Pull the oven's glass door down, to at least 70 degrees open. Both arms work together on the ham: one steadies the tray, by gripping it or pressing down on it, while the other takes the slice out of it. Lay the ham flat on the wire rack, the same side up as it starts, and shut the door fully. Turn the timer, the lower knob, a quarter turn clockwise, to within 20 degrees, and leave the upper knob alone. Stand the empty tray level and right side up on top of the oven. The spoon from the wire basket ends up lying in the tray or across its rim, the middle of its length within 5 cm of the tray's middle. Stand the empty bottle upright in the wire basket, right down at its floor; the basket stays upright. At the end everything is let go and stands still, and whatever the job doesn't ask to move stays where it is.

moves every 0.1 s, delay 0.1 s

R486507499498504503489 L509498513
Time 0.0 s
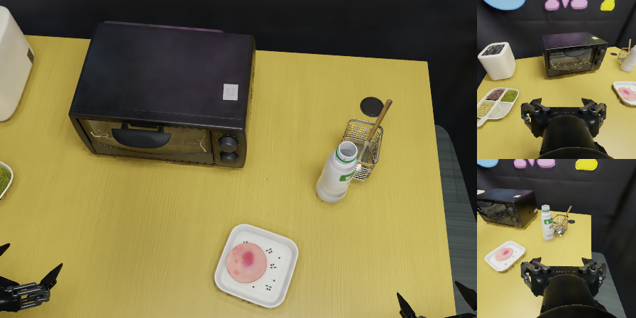C563 R578710298484559579598502518102e561669153 L413708312527558577594501466102e400660164

R471514499495507506489 L517495526498499500500
R454519499494509510478e483499496 L528490538e454518542
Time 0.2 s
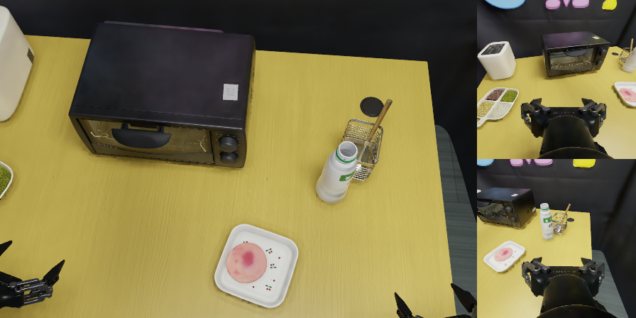C563 R575713297486560578599505514096e559670153 L414709315526559576595500467102e397662167

R448521499494511511483e482498496 L533488544499500501500e416487560
R441526495492511512475 L534492544496500502494
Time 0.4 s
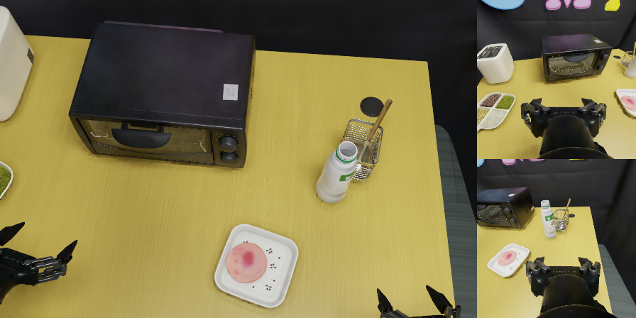C563 R567717298488563577599512505083e555670152 L420706324525559576595500469102e386665177

R441524497492511512483 L535493544494500502494e416472602
R441524497492510512474e511503504 L533492544492498503494e436472619
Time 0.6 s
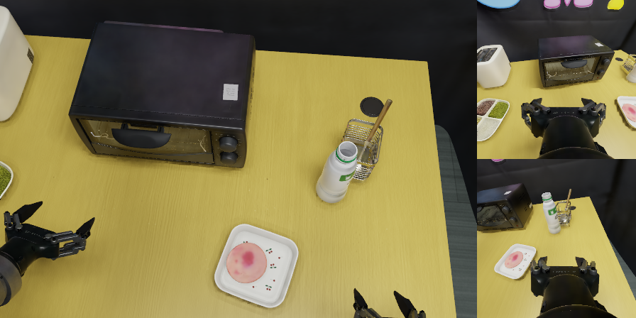C563 R554724297491567574597522492065e554670152 L429704335524563574595499470097e365658202

R441525496492509512482e495512508 L529492544490496503500
R442525498492510511475 L528491546487495504500
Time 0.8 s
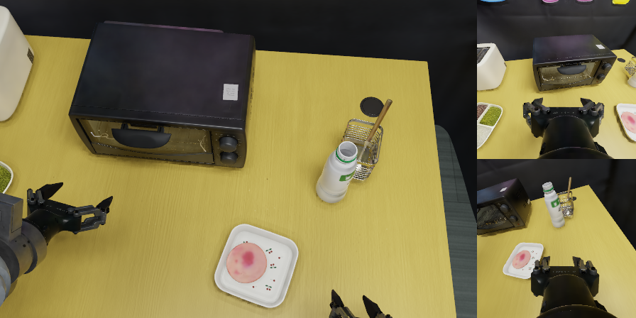C563 R546727297491569571595527486054e553670153 L434703341522567571596498472096e357655219

R444525498492511512483 L529492549484493505500e509493631
R454519499494509510482e472512508 L529490554480491507500e526488640
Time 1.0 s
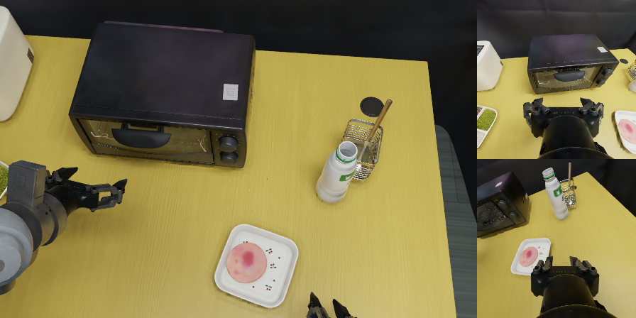C563 R535733296491573568592533477039e547674155 L440702348520572566597496475095e356655238

R465515499495507507490e487509507 L532488560476489509500e544480648
R480508500498503504494 L530486557477490510500e550476635
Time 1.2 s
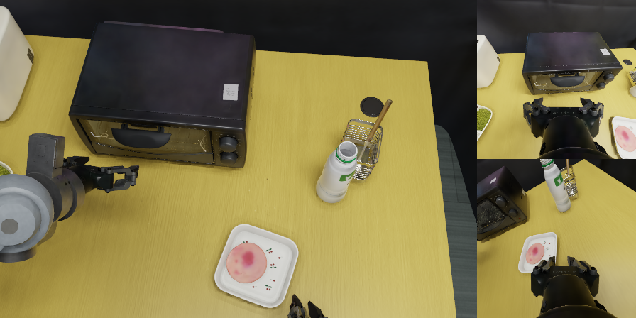C563 R527736296491575566588537469029e542676156 L444702354517578560598494480095e360656255

R491503500 L526482554480492510500e552469618
Re515502502 L514482539488495509500e537471578
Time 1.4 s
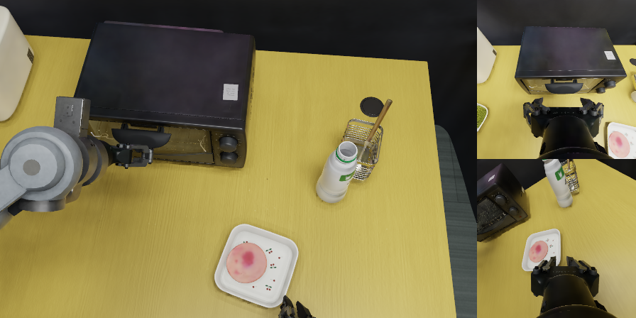C563 R524738297491575565586539467026e542677157 L452701363510588546599496487095e369653278

Re515502502 L501488522496497505500e516483532
L496500505
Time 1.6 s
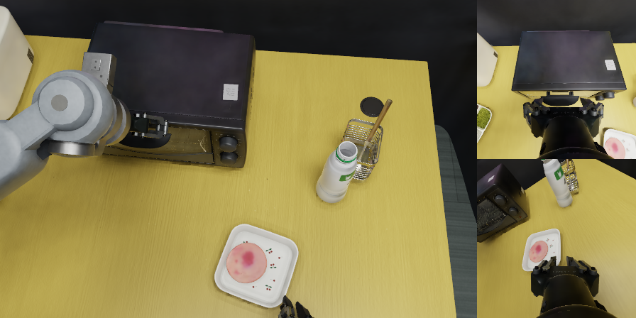C563 R524738296490575565586539467026e543677157 L453698368506589544599499489095e374650287

hold
hold
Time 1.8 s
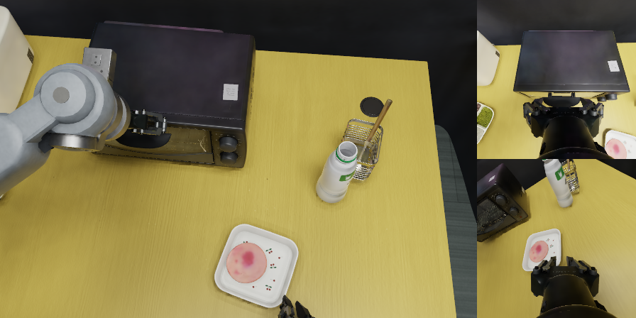C563 R523738296490575565586539467026e544677157 L452698369505590544599500490095e374649288

hold
hold
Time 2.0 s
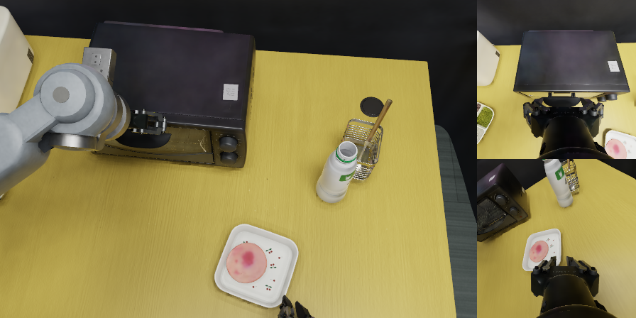C563 R524738296490575565586539468026e544677157 L452698369505590543599500490095e374649288

hold
hold
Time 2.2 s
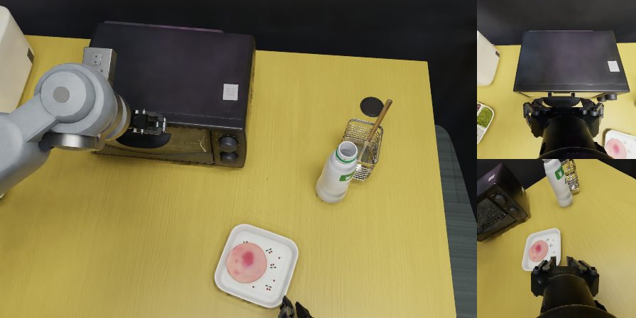C563 R524738296490575565586539467026e544677157 L452698369505590543599500490095e374649288

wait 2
R503502513 L501510504
R506504527 L502519508
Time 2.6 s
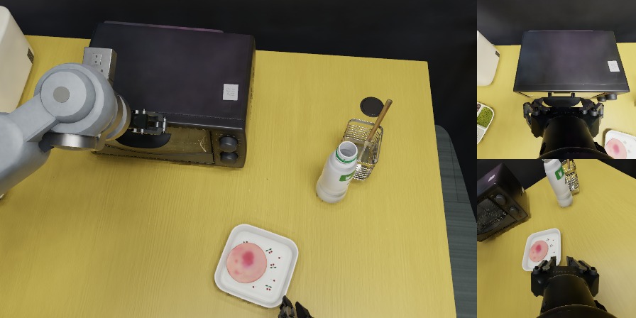C563 R523738297490575565586539468026e544678158 L452698369505590544599500490095e374649288

R509505534e511532533 L501523507
R509507532e520529534 L500519507e497489503
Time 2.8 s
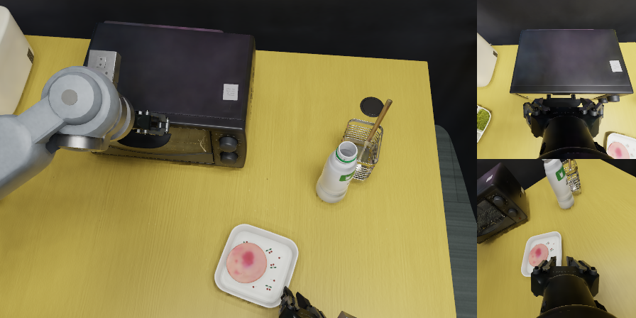C563 R525739302490576565586540467026e544684163 L453702371505590544599500489095e375650288

R504510520 L499516506e496483504
R498513508 L495512508
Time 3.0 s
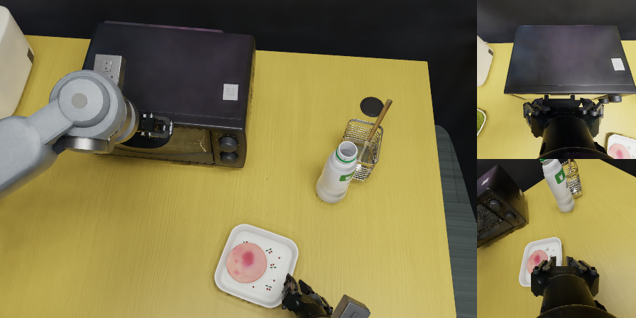C563 R526740308490575565586540467026e548688169 L454706372505590543599499489095e375649289

R494515502e522504508 L497508500502499501500
R494514502e528504510 L499504493503500500500
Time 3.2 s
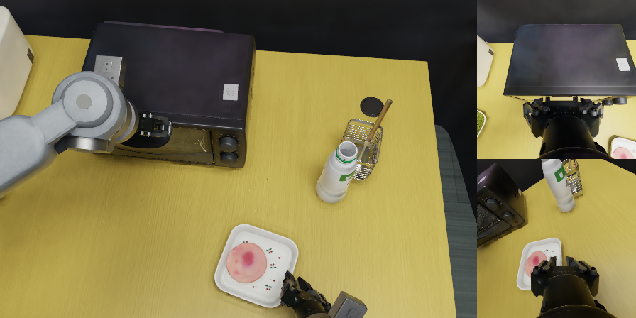C563 R525743309490575565586540467026e550690171 L453708373504590544599500490095e374647289

R497508501500498499474 L499504484505500499500e483485487
R498503499500499499474 L499507477507500499500e480482483
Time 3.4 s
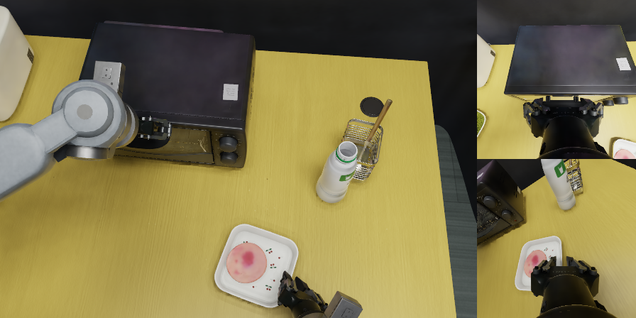C563 R525746310490575565586539468015e555690173 L453708372505587548600499491095e372645287

R500500500500500500484e522500507 L498512469508501500500
Re528500509 L500515465508502500500
